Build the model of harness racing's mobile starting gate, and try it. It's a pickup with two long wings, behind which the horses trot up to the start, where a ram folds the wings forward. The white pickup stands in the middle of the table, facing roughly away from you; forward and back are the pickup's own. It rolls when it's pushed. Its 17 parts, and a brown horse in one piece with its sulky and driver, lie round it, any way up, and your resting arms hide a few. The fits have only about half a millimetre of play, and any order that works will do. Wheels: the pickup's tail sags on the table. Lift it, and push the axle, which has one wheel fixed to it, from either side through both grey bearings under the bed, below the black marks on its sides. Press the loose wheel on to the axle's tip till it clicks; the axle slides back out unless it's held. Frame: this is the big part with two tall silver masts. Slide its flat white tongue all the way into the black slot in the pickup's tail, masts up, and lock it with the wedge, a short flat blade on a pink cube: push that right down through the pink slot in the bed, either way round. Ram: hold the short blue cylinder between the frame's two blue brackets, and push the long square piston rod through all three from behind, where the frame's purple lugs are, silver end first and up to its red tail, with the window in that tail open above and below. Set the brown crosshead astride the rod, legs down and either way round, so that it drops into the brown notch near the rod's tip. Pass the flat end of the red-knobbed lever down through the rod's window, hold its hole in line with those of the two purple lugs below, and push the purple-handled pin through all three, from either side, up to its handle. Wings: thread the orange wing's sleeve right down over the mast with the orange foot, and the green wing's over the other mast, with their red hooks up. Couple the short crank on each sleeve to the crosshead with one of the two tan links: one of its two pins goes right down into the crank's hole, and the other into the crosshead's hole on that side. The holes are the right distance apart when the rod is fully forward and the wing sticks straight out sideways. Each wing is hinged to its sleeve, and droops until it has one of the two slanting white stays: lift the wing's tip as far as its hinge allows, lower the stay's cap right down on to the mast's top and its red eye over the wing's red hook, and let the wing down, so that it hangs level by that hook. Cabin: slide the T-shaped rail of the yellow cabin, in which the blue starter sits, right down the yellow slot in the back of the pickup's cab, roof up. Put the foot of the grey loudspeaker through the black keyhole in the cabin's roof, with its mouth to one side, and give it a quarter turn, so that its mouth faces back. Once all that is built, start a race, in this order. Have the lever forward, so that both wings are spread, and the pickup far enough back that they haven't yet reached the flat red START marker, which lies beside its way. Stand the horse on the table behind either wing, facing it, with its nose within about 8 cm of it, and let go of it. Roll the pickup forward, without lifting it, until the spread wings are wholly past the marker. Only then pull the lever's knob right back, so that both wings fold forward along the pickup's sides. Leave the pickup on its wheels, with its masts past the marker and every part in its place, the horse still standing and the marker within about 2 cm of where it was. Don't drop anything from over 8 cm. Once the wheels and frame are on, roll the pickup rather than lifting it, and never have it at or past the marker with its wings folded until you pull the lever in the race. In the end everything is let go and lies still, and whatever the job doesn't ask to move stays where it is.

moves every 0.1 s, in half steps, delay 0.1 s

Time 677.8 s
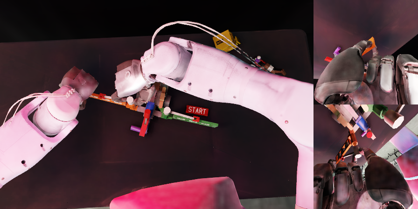C578 R481696297489598483597507478016e570620270 L443711304474596511519494598007e397632219

R502504500
R502504500
R500504500
hold
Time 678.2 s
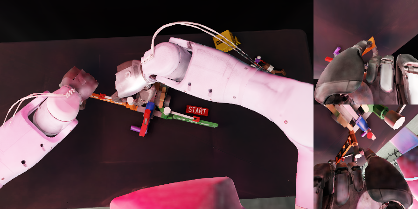C578 R481696297489598484597507478016e570620270 L443711304474596511519494598007e397632219

hold
R500500500
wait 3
L498502500
L498506500499502496496
L498508500499502494496
L498506500499500496496
L498506500499500496496
L498508500499500494496
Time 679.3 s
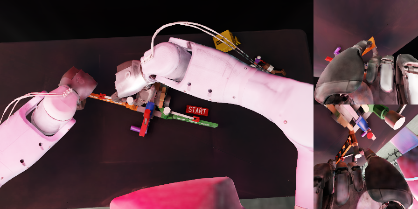C578 R481696297489598484597507478016e569620270 L443713304477597511520494598007e397632219

L498508500497500494496
L498506500
R500498500500500500517 L500502500500500498514
R500498500500500500517 L500500500500500498514
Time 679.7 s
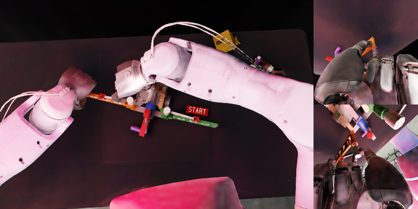C578 R481696297489598484597507478016e569620270 L443714304480598509519494598007e397632219

R500500500500500500514 L500500500500500500510
hold
hold
hold
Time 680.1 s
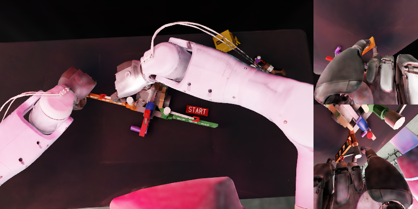C578 R481696297489598484597507478028e570619269 L443714304480598510519494598016e396632218

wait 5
R500464486502502498500 L498460498
R502430470504504497500 L498420498
R510446487504506497510 L498446502
R515474506505506495510 L498488500
R517482512505506495505
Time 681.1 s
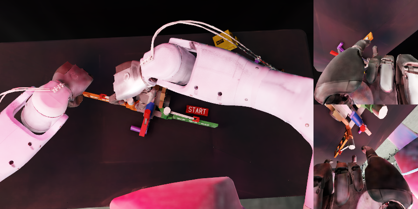C578 R482687294491599487597505475035e574613269 L443704304480597510519494598016e395629216

R517480512505508495500
R513486508503506496500
R513490510504504497509
R516490514505506495509
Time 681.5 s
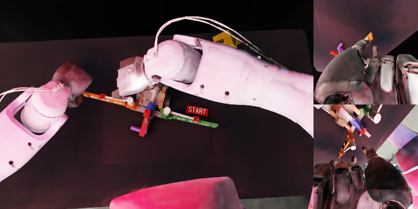C578 R485683296494599490596503471039e577609268 L443704304480597510519494598016e395629216

R520490517505508493514
R520492517505508493510
R520496517507506493514
R522500517507506493510
